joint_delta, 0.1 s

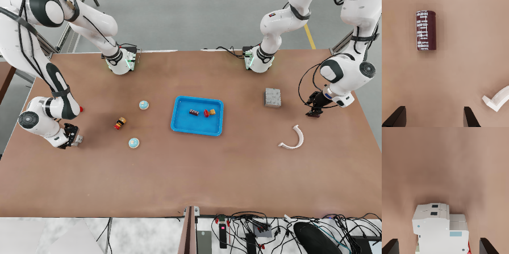R joints -8 30 -9 -115 -19 145 -84, 583 -733 58, -2 -26 -97, 100 -10 0, 88. L joints 13 4 13 -147 1 153 -54, 410 740 104, 2 4 -100, 98 -18 1, 67. Camera 816 24 948, -33 -1 -94, 0 100 -1

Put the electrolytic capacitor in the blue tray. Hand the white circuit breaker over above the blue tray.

R500499499496498503500501 L562592511589426481629499
